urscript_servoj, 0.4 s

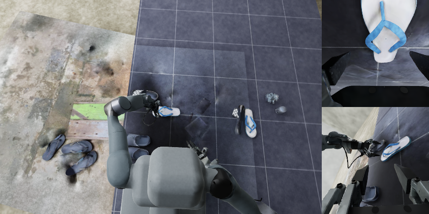R joints -115 41 9 106 76 24 -26, 215 -167 237, 79 54 -30, 14 -63 -76, 49. L joints -14 -75 117 -57 109 8 -27, 485 48 89, -1 -48 -88, 100 -1 -1, 101. Camera 70 49 1541, 30 1 -95, 5 -100 1
servoj([-2.0096, 0.7075, 0.1521, 1.8436, 1.3336, 0.4253, -0.4550]) # right
rq_move(132) # right
servoj([-0.2442, -1.3058, 2.0415, -0.9967, 1.8978, 0.1385, -0.4761]) # left
rq_move(0) # left

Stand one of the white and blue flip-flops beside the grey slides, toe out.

rq_move(130) # right
servoj([-0.1968, -1.3090, 1.9647, -0.8976, 1.9271, 0.1386, -0.5267]) # left
